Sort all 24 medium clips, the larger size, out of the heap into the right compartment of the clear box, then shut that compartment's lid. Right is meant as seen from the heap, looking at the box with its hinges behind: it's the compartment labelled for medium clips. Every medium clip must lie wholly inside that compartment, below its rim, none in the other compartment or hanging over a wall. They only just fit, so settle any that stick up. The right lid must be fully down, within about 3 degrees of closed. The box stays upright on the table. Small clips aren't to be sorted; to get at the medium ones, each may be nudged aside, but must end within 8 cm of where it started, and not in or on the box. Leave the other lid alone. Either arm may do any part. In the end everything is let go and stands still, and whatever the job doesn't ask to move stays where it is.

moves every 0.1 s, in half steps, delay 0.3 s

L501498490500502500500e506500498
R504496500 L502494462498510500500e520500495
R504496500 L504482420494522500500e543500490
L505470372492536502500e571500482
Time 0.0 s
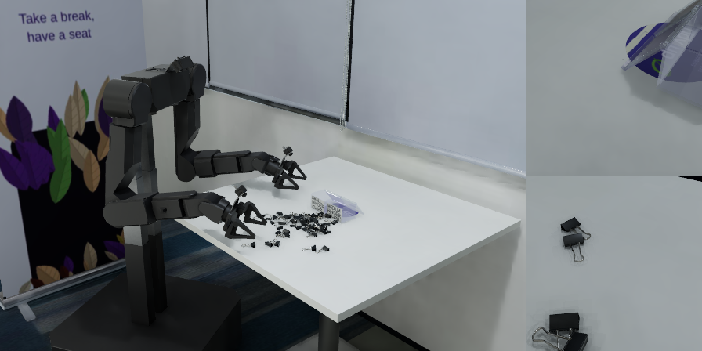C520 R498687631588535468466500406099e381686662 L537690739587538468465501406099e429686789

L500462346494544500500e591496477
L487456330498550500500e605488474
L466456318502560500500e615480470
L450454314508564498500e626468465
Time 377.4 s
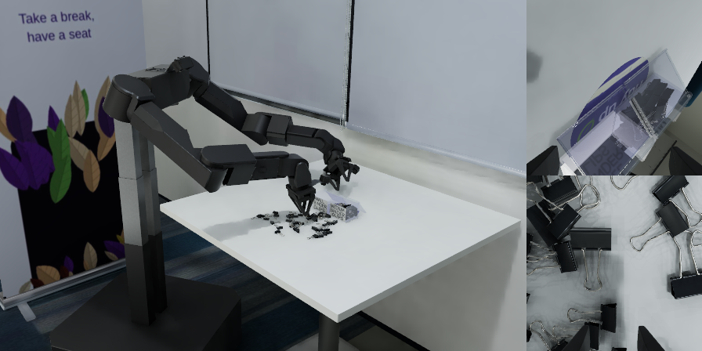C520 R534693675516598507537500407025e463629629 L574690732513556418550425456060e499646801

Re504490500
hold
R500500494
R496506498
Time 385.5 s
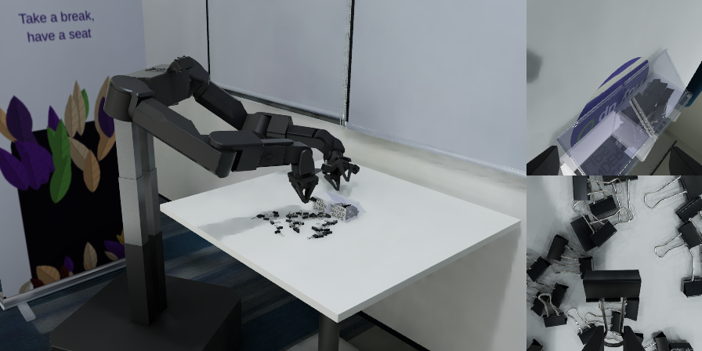C520 R536685681513599507546501411010e469618632 L574690732513556418550425456060e499646801

R523498489493470484491
R523498489491470484491
R524496491491470486491
R526496491491470484491
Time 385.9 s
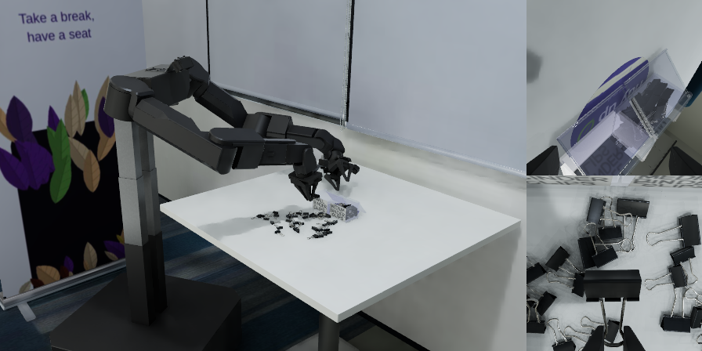C520 R540684682521597510567493426010e470615631 L574690732513556418550425456060e499646801

R526496495491470484491
R522498497491470484491
R524496499489470483491
R522496505489468485491
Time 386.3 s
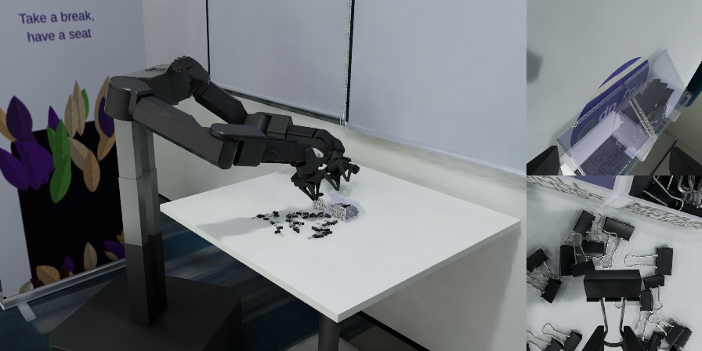C520 R544683681530595512581481445010e471612631 L574690732513556418550425456060e499646801

R525494509489468485491
R525494509487470485491
R522496507487470483491
R522496507487470483491
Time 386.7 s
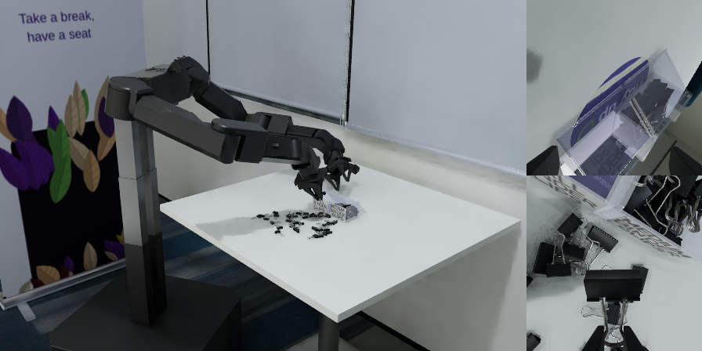C520 R549682680540591515589466470010e472607633 L574690732513556418550425456060e499646801

R520496507487470485491
R523494509485470483491
R523494509483470481491
R521496509483470483491
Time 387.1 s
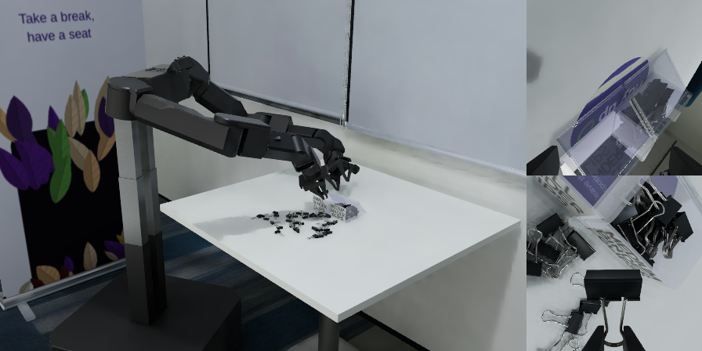C520 R553681681547586518588453493010e474604635 L574690732513556418550425456060e499646801

R519496511483470483491
R521494515483470481491
R519496513483470481491
R519498515483472483491
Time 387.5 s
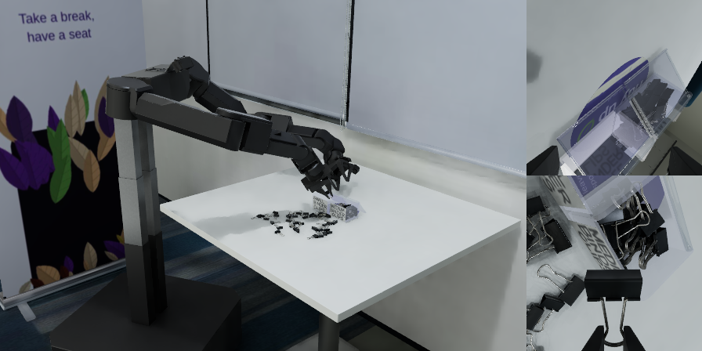C520 R557680680554582519581443515010e475601637 L574690732513556418550425456060e499646801

R517500517481472483491
R511500517489482489491
R509504514494492494491
R513506509494492494491
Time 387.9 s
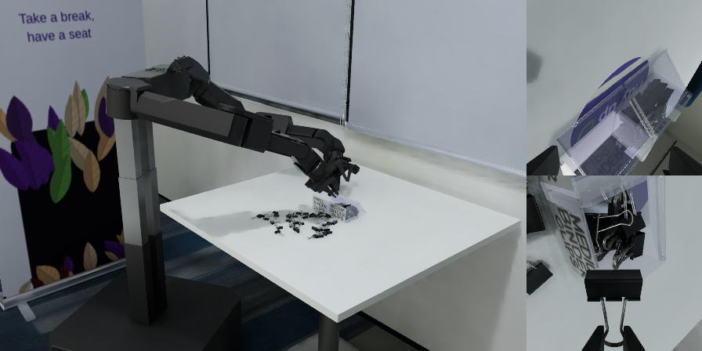C520 R562679681562575521565435541010e477599640 L574690732513556418550425456060e499646801

R515510511494492494491
R515510511494494494491
R515512511494492496491
R513512509496494496491
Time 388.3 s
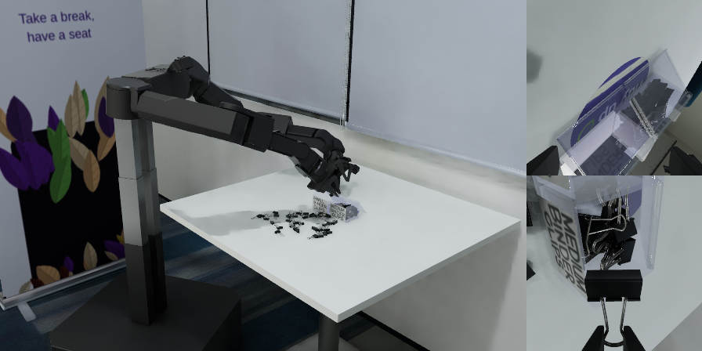C520 R564679682564574522560434546010e478598642 L574690732513556418550425456060e499646801

R508508508e502518506
R498512506e500518500
R497512510
R498510508
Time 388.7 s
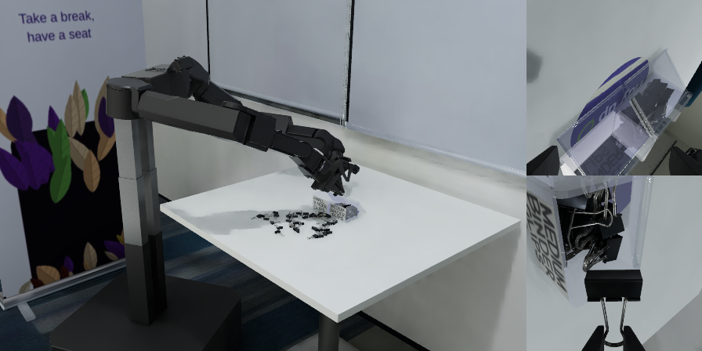C520 R567678682566572521555434552010e479599645 L574690732513556418550425456060e499646801

R498508508
R498508502
R498506504
hold
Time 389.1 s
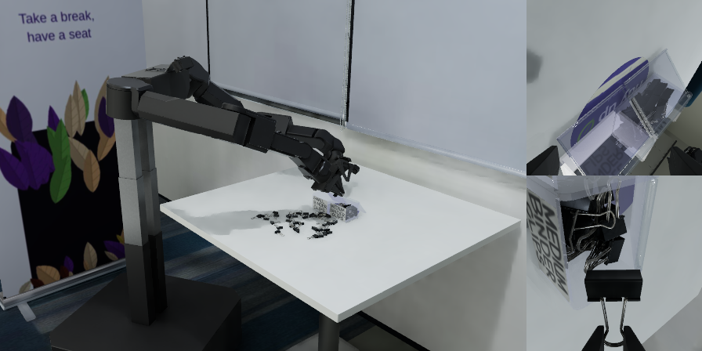C520 R567679683566572522555434551010e479600645 L574690732513556418550425456060e499646801

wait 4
R503506514499496512491
R505512524499494524491
R516506527497496522491
R517504519495498522491
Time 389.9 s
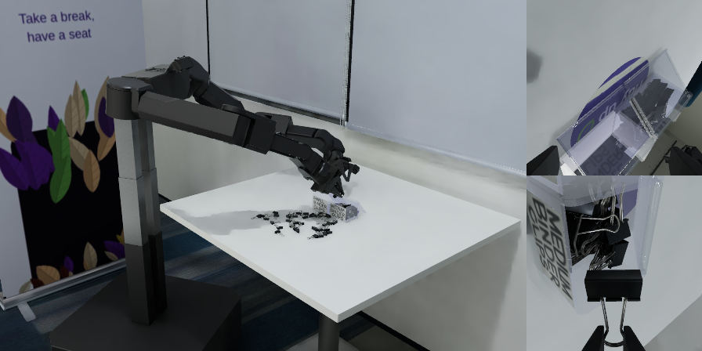C520 R566681683563574523557435551010e479600646 L574690732513556418550425456060e499646801

R516500495495502512491
R519492481494504498491e503504510
R505496480e497504488
R501498486
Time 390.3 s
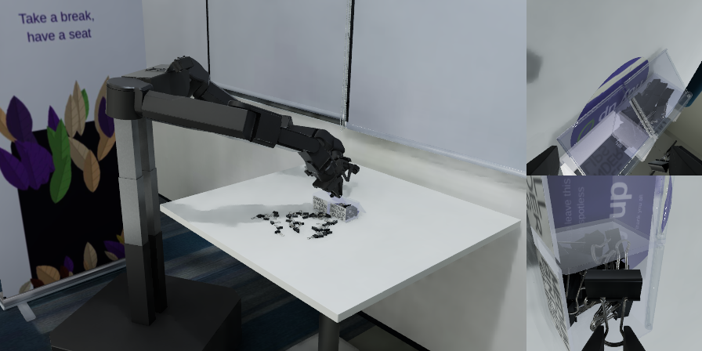C520 R567683692548584526565447554010e482601658 L574690732513556418550425456060e499646801

R497502488
R498502492
R499508490
R500514492
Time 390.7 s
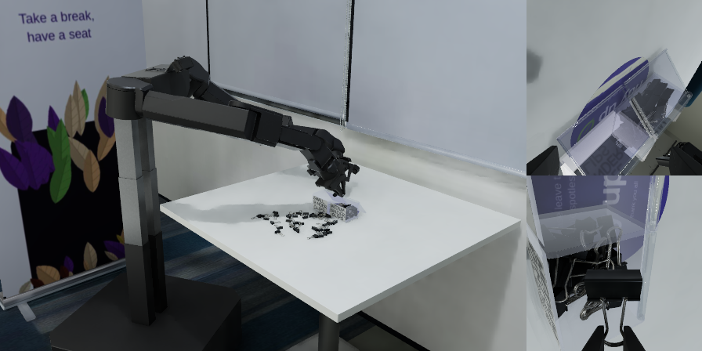C520 R568683690549584524565447555010e483601660 L574690732513556418550425456060e499646801

R500520496
R502522498
R504516498
R502512502
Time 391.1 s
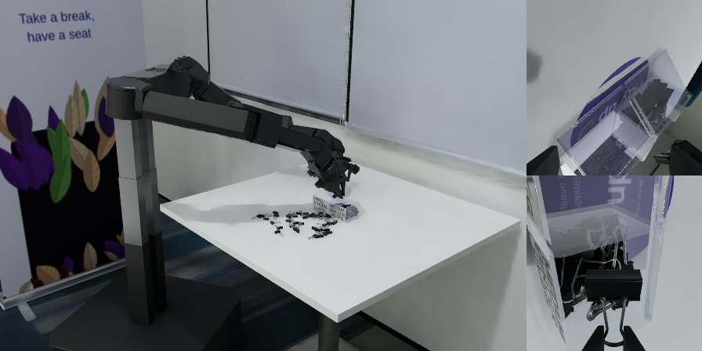C520 R568684689548584524566447553010e483602660 L574690732513556418550425456060e499646801

R502504508500498498514e500512500
R500502508500498500507e498510498
R499500512504500502505
R502498504
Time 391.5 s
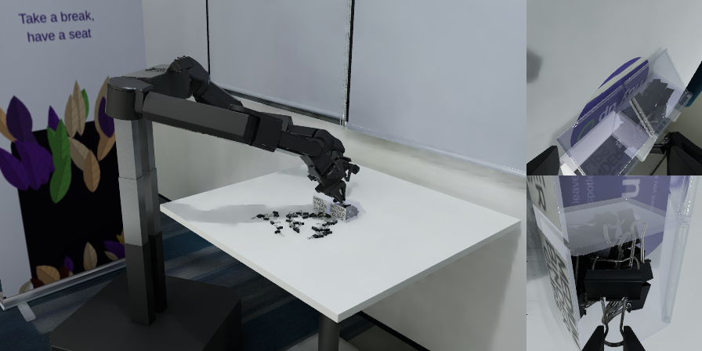C520 R568687687549584523565447555011e483604660 L574690732513556418550425456060e499646801

R502488498
R500482496
R494470496
R491462488
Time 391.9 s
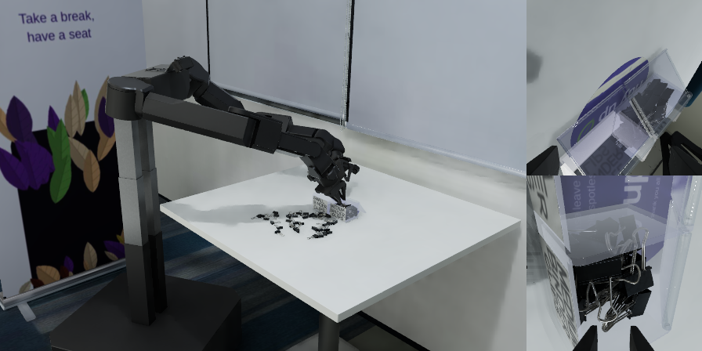C520 R568688688548584524566447553017e482605659 L574690732513556418550425456060e499646801

R485450483504510504513
R475454481509520510513
R475472489513522511508
R479488489515526513500
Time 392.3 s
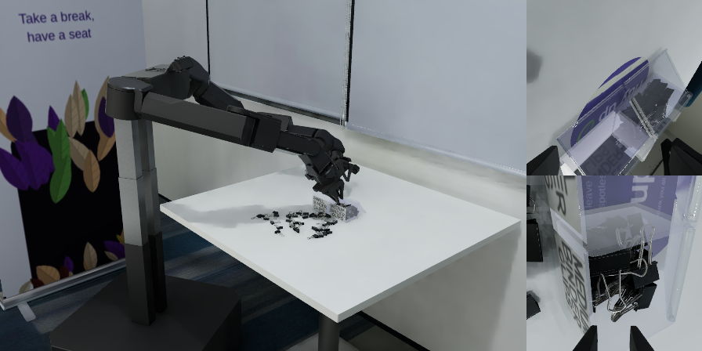C520 R565684685547586522570449550022e481603654 L574690732513556418550425456060e499646801

R483496491515528515500
R483498487513530515500
R483508481513534515500
R483510477513534517500
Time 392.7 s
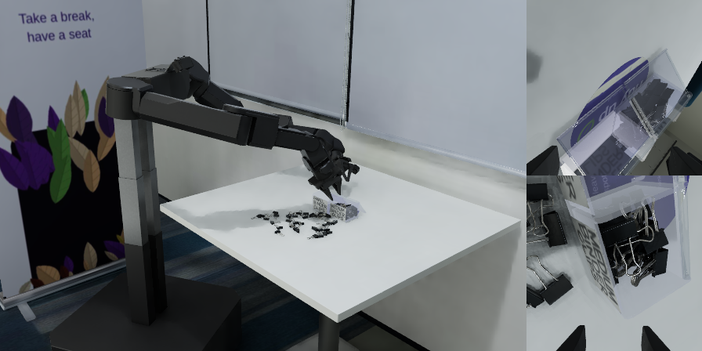C520 R560680682542588521583453531030e479601647 L574690732513556418550425456060e499646801

R483508473511534517500
R487504475511536513500
R485504477511536513500
R481508477509534516500
